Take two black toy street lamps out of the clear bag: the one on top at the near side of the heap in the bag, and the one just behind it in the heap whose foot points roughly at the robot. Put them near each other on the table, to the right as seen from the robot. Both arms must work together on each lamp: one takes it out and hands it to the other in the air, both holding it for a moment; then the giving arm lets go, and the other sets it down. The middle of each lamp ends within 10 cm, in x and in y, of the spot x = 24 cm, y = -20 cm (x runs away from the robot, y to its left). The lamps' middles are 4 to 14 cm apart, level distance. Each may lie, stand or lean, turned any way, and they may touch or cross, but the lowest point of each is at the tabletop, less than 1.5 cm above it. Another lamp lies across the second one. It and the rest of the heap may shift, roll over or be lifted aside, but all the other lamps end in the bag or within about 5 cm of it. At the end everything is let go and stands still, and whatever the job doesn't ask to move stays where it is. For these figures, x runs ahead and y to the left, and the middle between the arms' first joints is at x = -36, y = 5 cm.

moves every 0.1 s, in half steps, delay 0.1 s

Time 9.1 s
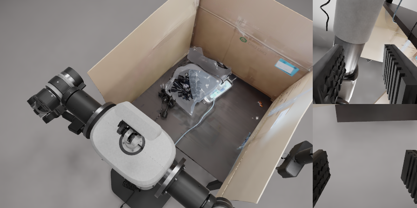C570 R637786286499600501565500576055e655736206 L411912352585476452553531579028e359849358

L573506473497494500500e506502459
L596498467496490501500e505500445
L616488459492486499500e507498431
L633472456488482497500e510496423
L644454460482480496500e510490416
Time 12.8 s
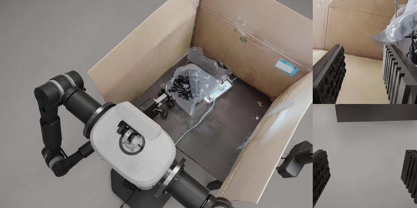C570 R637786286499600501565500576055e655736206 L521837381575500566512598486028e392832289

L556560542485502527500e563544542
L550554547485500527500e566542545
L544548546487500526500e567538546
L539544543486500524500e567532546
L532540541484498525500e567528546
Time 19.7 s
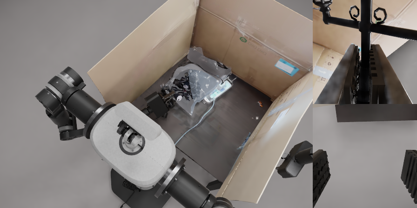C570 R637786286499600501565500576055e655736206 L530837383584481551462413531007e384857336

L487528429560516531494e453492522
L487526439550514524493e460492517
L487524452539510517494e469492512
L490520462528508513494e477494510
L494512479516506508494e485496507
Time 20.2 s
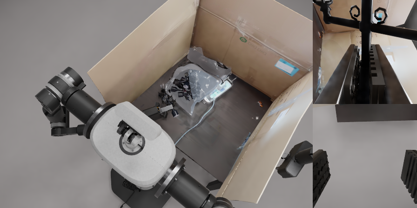C570 R637786286499600501565500576055e655736206 L528842367593482531486402487007e374855341

L497504492505502503494e494498502
hold
hold
hold
hold
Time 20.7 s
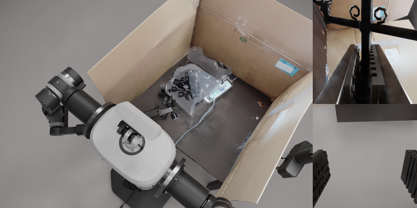C570 R637786286499600501565500576055e655737205 L527843365594484529488402482007e373855341

R502504493498502501500e498502494
R506522472497508505500e493510472
R509544447496516511500e485524443
R509564421495522517500e473538414
R501584398493528523500e458548393
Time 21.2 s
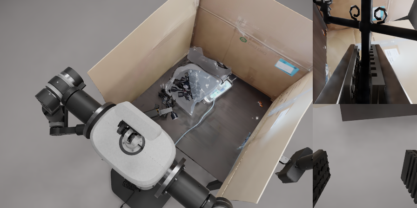C570 R639792278493600499571506571055e652740197 L527843365594484529488402482007e373855341

R485598382492534529500e442558378
R464608370493536533500e421566368
R437616369496538537500e402572366
R407620372498542542500e380576368
R378614387500544546500e363580379
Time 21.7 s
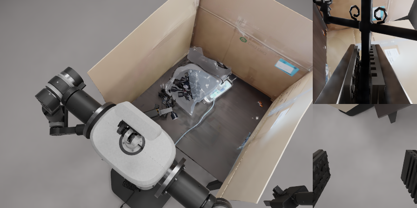C570 R630820247465594500583531546055e633756166 L527843365594484529488402482007e373855341

R357604412503542546500e353582394
R341590434504540548500e346574415
R335570462509538547500e343568433
R335552485511536543500e345560449
R346536505513532538500e354552467
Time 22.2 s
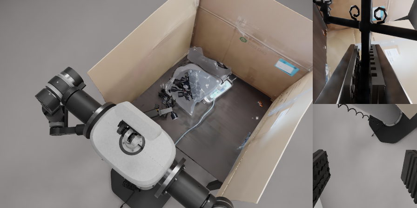C570 R591843230433571522574564519055e597775143 L527843365594484529488402482007e373855341

R361522518513528536500e370544480
R389510524511524530500e393534490
R419504523507518522500e421524496
R451500516504510512500e453512499
R481500508e480504501
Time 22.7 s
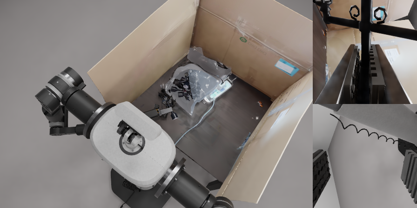C570 R563848233424550542559580511055e570784138 L527843365594484529488402482007e373855341

R496500501
hold
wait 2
R497508505502502499500e488508501
R484530518502508496500e459526507
R465554540505516493500e421552516
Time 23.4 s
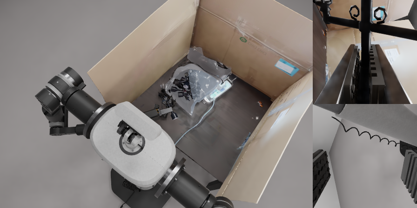C570 R560850235425549545559580511055e564787139 L527843365594484529488402482007e373855341

R445572569509522493500e385576532
R431578600511524491500e363594555
R423574635515526490500e351604579
R419558666521526491500e350600603
R416536691524524491500e353594624
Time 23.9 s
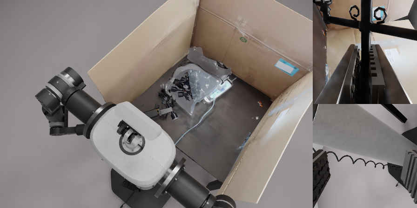C570 R544870258441551562568573505055e535806152 L527843365594484529488402482007e373855341

R426508696524520491500e371578633
R438482692525516493500e389562634
R451464676523514494500e410546625
R465458640519510495500e436528599
R481468586512506496500e462514561
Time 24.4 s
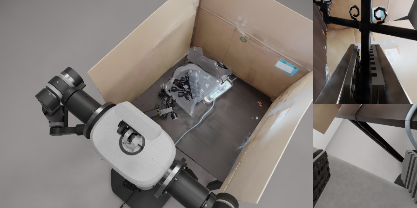C570 R528870304455542579575566508055e507823181 L527843365594484529488402482007e373855341

R493486536504504499500e484504525
R498496507
hold
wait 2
R501500507501498502500e505508506
R503498520502496503500e511528524
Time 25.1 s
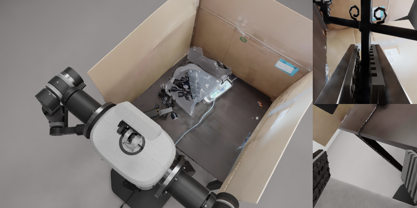C570 R526868312457540581576565508055e503826190 L527843365594484529488402482007e373855341

R508494539502492506500e522550547
R513490558505486509500e537572573
R518482575506484511500e548584597
R523474584504480512500e559586617
R526462591503478510500e570582633
